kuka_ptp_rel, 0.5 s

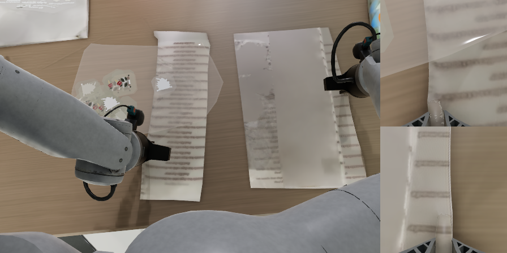R joints -33 -25 -5 -53 84 30 15, 459 -518 22, 39 1 -92, 3 -100 0, 9. L joints 177 100 -128 -96 -164 -19 40, 338 -75 22, 39 -9 -92, -23 -97 0, 9. Camera -16 -208 850, 44 4 -90, -4 -100 -6

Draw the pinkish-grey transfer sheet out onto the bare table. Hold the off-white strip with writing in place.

R: PTP_REL {A1 0.16, A2 -1.52, A3 -0.56, A4 4.45, A5 -1.19, A6 -0.56, A7 3.32}
R: GRIP(0.0)
L: GRIP(0.0)
